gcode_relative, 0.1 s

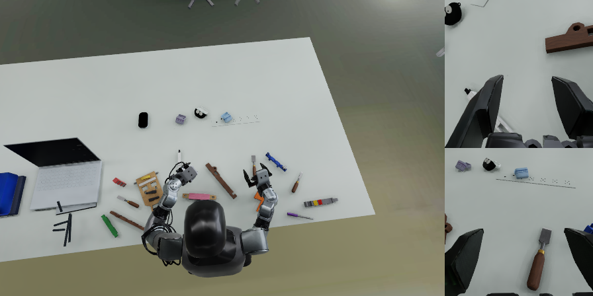R 309 -200 98, 91 29 -30, 30 -95 -3, 82. L 339 90 66, 64 -48 -60, -76 -53 -39, 49. Camera 24 -35 1083, 38 -3 -93, -7 -100 0

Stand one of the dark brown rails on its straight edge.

T2 G91 G1 X-1.3 Y-5.3 Z-1.3 A2.5 B0.6 C-3.2 S48.2
